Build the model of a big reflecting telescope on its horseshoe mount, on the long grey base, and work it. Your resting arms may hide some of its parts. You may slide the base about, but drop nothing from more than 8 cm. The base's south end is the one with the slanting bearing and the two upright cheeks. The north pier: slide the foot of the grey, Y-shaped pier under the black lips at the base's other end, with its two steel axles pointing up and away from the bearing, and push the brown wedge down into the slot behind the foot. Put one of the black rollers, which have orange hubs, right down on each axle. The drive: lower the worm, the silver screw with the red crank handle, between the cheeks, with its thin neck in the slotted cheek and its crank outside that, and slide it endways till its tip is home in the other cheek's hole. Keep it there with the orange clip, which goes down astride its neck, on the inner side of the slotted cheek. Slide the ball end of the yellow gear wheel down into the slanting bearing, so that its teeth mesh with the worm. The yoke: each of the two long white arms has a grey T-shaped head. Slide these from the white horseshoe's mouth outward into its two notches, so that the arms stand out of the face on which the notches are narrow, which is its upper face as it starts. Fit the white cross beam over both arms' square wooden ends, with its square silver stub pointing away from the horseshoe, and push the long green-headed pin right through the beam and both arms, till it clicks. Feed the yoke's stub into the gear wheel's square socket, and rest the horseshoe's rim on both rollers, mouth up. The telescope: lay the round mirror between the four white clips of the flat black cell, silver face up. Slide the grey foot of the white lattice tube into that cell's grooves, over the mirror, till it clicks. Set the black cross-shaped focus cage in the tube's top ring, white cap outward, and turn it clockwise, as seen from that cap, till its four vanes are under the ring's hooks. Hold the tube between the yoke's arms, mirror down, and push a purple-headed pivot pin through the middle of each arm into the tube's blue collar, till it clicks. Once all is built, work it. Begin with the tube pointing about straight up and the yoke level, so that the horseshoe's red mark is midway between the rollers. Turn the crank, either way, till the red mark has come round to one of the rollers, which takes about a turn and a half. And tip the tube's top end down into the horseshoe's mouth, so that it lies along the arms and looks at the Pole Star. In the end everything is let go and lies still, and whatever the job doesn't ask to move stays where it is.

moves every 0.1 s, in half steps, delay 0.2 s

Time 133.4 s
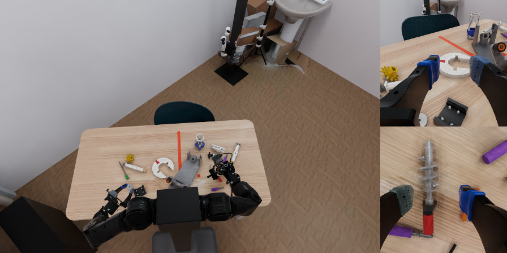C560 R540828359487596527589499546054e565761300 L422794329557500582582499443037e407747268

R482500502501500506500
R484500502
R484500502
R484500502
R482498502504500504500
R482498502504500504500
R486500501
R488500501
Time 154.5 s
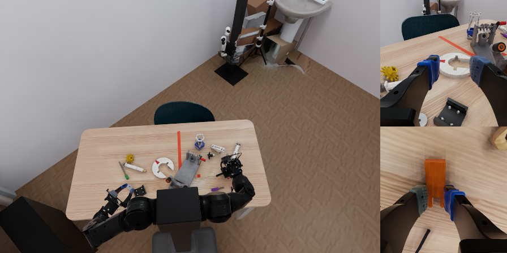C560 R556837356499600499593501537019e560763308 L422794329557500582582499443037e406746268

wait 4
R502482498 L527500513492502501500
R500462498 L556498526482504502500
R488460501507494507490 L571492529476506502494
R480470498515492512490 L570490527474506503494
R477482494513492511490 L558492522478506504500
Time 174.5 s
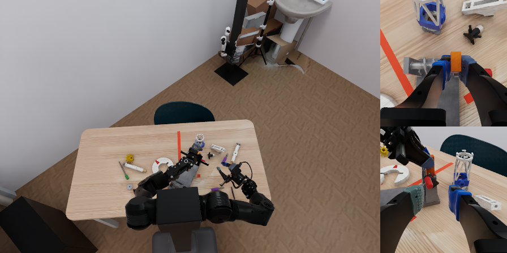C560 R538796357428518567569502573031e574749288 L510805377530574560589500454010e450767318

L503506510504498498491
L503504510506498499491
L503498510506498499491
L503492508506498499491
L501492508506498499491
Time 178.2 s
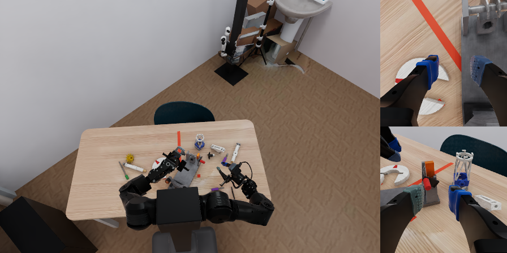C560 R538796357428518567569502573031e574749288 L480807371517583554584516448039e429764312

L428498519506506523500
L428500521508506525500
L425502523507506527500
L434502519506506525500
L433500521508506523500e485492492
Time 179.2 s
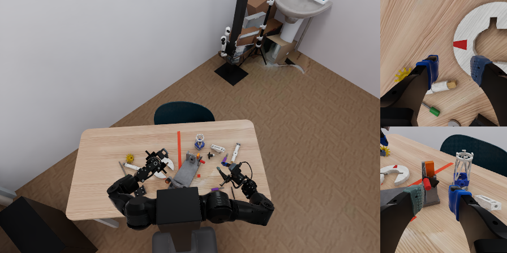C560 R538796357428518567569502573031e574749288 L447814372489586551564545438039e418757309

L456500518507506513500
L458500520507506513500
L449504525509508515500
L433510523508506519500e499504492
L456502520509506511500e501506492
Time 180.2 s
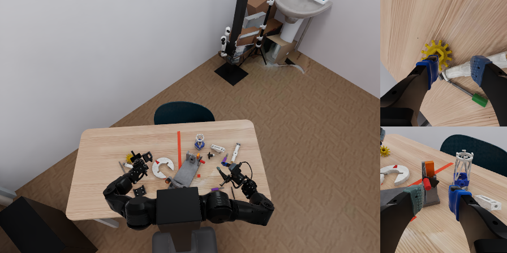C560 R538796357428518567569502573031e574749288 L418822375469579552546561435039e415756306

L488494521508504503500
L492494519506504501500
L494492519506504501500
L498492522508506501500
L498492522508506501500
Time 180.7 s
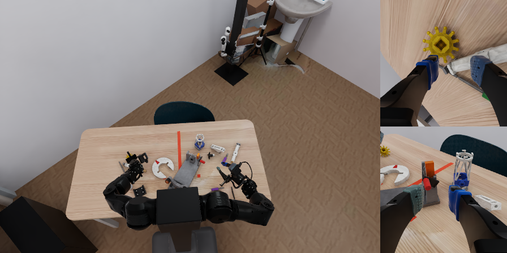C560 R538796357428518567569502573031e574749288 L412824374465578552544562436039e415756306

L496492520506504501500
L502490520506504501500
L508490521506504499500e506508499
L514490520506506497500e506508499
L516492518509504495500
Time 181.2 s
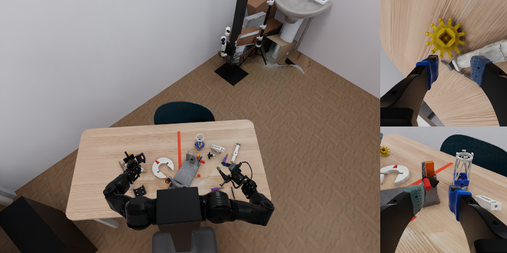C560 R538796357428518567569502573031e574749288 L408824375463577552542564435039e415756307

L517496512504506496500
L517494514504506496500
L514492516506504497500
L514492518506504497500
L514492516506506497500
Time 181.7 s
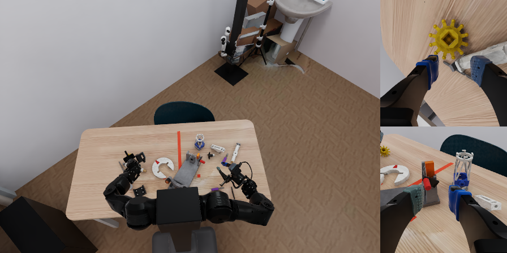C560 R538796357428518567569502573031e574749288 L409824375463577552543564436039e416757307

L516492516506506497500
L514492518506504497500
L514492516506504497500
L516492516506504497500
L514492516506506497500
L515500530509506495500
L514506542511506491500
L516506544511506491500
L518498542511508493500
L516498536509506495500
L513500531506506497500
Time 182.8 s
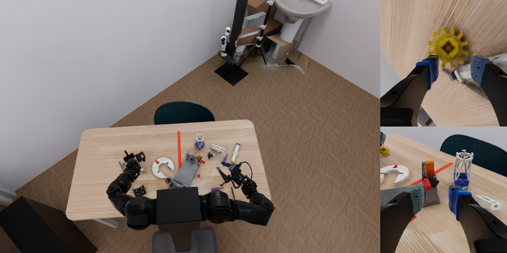C560 R538796357428518567569502573031e574749288 L408827379466577555544564437039e419758309

L515500530506506497500
L515500530506506497500
L515500530506506497500
L515498528506506497500
L518494524506506497500
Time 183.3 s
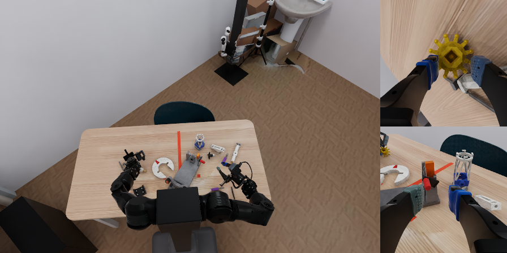C560 R538796357428518567569502573031e574749288 L407830381466577555545564438039e422759312

L518492522506506497500
L518490520506506497461
L518490520506506497461
L518492518504506496475
L518492516504506496477
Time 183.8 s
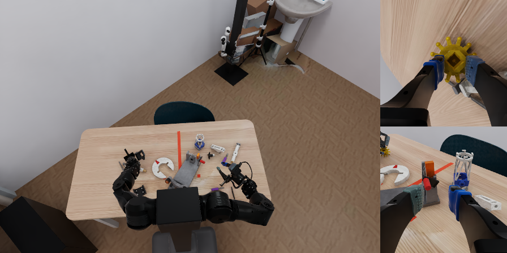C560 R538796357428518567569502573031e574749288 L407830383466576555544565438024e424759313

L518492516506506497477
L516492516504506496477
L516492516504506496490
L516492516504506496490
L516494516504506496490
L516494516504506496490
L518492516506506497490
L518492516504506496490
L516492516504506496490
L516492516506504497490
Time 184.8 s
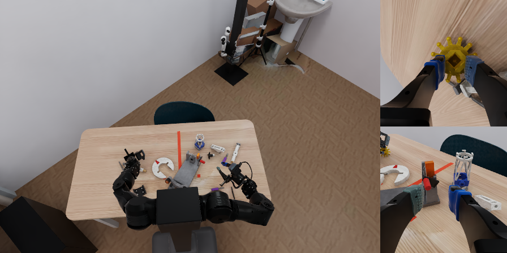C560 R538796357428518567569502573031e574749288 L407830383466576555544565438024e422758312

L516492516504504496490
L516492516504506496490
L516492516506506497490
L516492516504506496490
L514492516504504496490
L516472516506504497490
L516452516506506497490
L525430513506512497490
L525418507504514498490
L544400504506526499490
L554388502508534501490
L558388504512540501490
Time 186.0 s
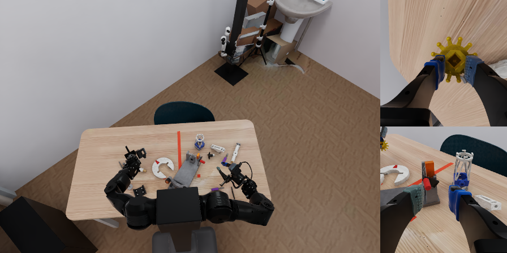C560 R538796357428518567569502573031e574749288 L413817381472578556538563432024e415754308

L557396508514542503490
L556412508514542503490
L555422510516542504490
L555436510514542505490
L555442510514542505490
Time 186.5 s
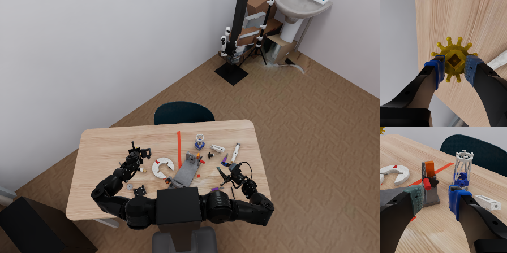C560 R538796357428518567569502573031e574749288 L425798379489575565513566426024e407745302

L553448509514542505490
L551450509512542505490
L550456505509542507490
L548456505509542507490
L546458499507544507490
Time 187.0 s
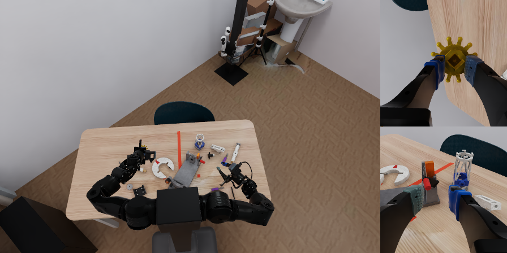C560 R538796357428518567569502573031e574749288 L436790378507572569485569429024e404741301

L545460497508542505490
L543462494508542505490
L543464490505544507490
L544468484505544507490
L544472482506542505490
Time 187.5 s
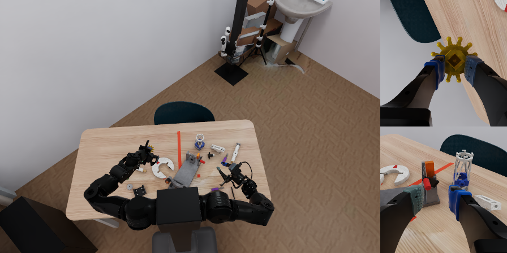C560 R538796357428518567569502573031e574749288 L445785375525573563458567439024e403737301

L548482479504542504490
L551486477504544504490
L561498476506544505490
L567508477506544505490e513524515
L577522478504544504490e520536522
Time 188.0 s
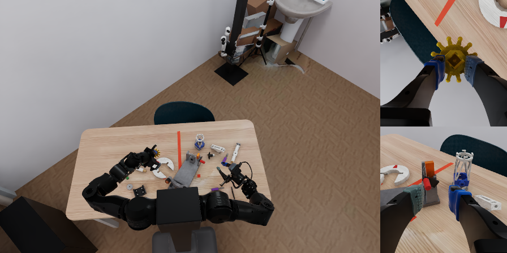C560 R538796357428518567569502573031e574749288 L453784369539575553437564456024e403736302

L581532478502538502490
L572532479500532500490
L569532489502528500490
L569536493504528502490
L577542492504530502490e542554526
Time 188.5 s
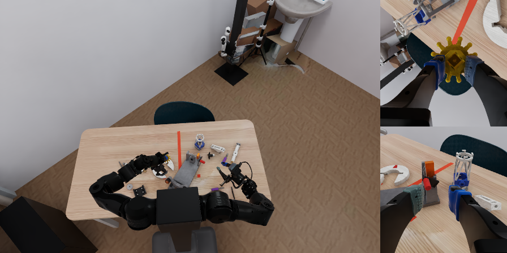C560 R538796357428518567569502573031e574749288 L467792365548577543425561476024e408742307

L557524494502522500490e533548511
L559528494500516498490
L563538496502520500490
L573544497504522502490
L557524496502518500490e539534514
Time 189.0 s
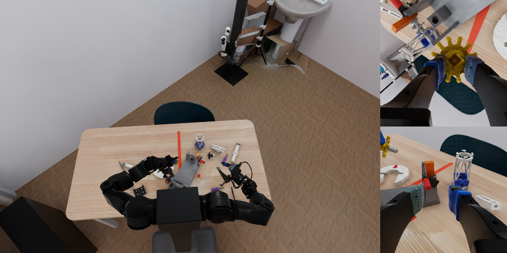C560 R538796357428518567569502573031e574749288 L479802365551578537419558489024e415750312

L554520500502516498490e539532510
L552522503502514498490
L552524499502514500490
L546516499502514498490
L540512502502512498490
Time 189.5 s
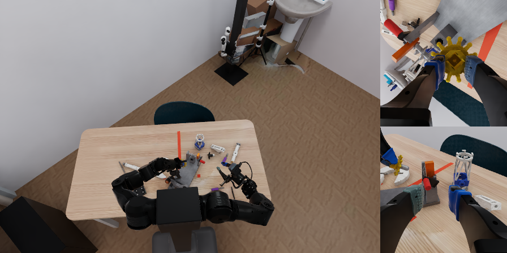C560 R538796357428518567569502573031e574749288 L488811365552579533417556497024e423756316

L528504501502508498490
L526500503502508498490
L524500504502508498490
L523500506502508498490
L526498505502508498490
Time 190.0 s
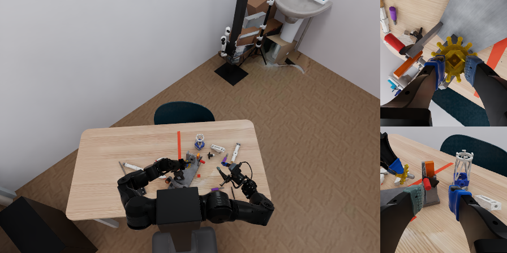C560 R538796357428518567569502573031e574749288 L492815365552579532417555500024e428758318

L526500505500508498490
L526500505500508498490
L520496504502506498490
L518492502502506498490
L514490499502506498490
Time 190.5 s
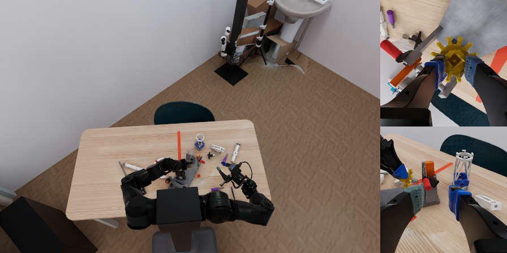C560 R538796357428518567569502573031e574749288 L495817366552580531416555500024e431759319

L514490499502506498490
L512490501502506498490
L512490501500506498490
L514488501500506496490
L514488501502506496490
L512488501502506498490
L512488501502506498490
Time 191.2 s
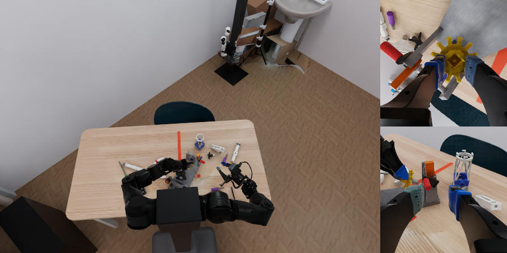C560 R538796357428518567569502573031e574749288 L495818366552580530416555501024e432759319

L512488501
L512488501
L512488501
L510490501
L514484505502506498490
L517480508502506498490
L521476510502508496490
L523476508502508496490
L521482512502506498490
L521490514502506498490
L517490510502506498490
